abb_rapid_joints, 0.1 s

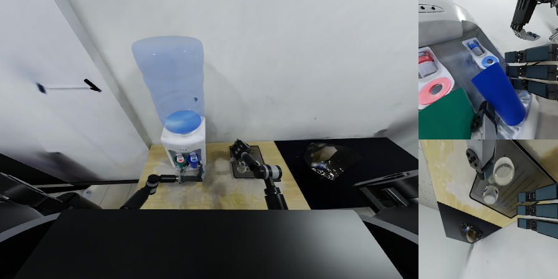R joints 97 -101 -75 -93 -13 35 -62, 484 -267 171, -18 -77 -62, -96 27 -6, 86, tips -109 -52 139, -140 -150 139, -113 -168 138, -88 -187 129. L joints -81 -80 -102 63 -79 -60 51, 505 126 83, 95 3 30, -1 -99 15, 49, tips -112 58 136, -125 132 133, -91 140 131, -63 153 126. Torso joints 105. Base. Camera 40 1 891, 66 0 -75, 0 -100 1
T_ROB_R: MoveAbsJ [96.8,-100.7,-75.4,-92.9,-12.9,34.9,-62.0], vmax, fine, tool0;
T_ROB_R: g_MoveTo 85.9;
T_ROB_R: Set_thumb [-109.0,-51.9,139.5];
T_ROB_R: Set_index [-139.8,-149.6,139.2];
T_ROB_R: Set_middle [-113.5,-168.1,137.6];
T_ROB_R: Set_ring [-88.5,-187.0,129.2];
T_ROB_L: MoveAbsJ [-81.0,-79.8,-101.7,62.7,-79.4,-60.4,51.0], vmax, fine, tool0;
T_ROB_L: g_MoveTo 49.4;
T_ROB_L: Set_thumb [-112.1,57.7,136.2];
T_ROB_L: Set_index [-124.8,132.2,133.1];
T_ROB_L: Set_middle [-90.8,139.7,131.3];
T_ROB_L: Set_ring [-63.2,153.4,126.1];
Set_torso [105.3];
Set_base [0.0,0.0,0.0];

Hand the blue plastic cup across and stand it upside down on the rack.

T_ROB_R: g_MoveTo 85.6;
T_ROB_R: Set_thumb [-108.4,-52.6,139.2];
T_ROB_R: Set_index [-140.4,-150.3,139.3];
T_ROB_R: Set_middle [-113.5,-168.2,137.6];
T_ROB_L: MoveAbsJ [-80.6,-79.9,-101.7,63.3,-79.3,-60.4,50.8], vmax, fine, tool0;
T_ROB_L: g_MoveTo 48.0;
T_ROB_L: Set_thumb [-112.6,57.5,136.3];
T_ROB_L: Set_index [-124.8,132.3,133.3];
T_ROB_L: Set_ring [-63.3,153.6,126.2];
